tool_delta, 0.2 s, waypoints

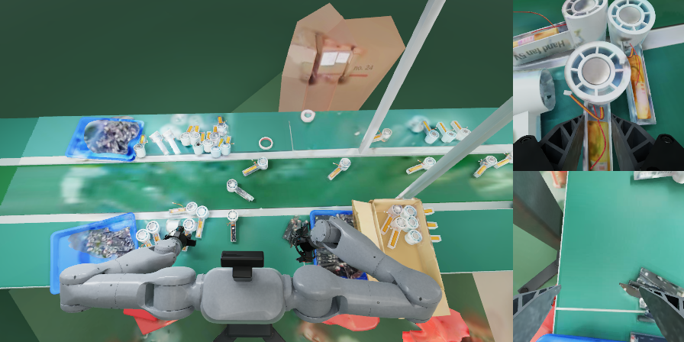R 176 1196 288, -38 93 -2, -4 0 100, 77. L -323 1315 383, 11 82 56, 98 0 -18, 24. Camera 1347, 1 87 49, 100 -1 0

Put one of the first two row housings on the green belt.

R500500500500500500501 L500500500500500500476
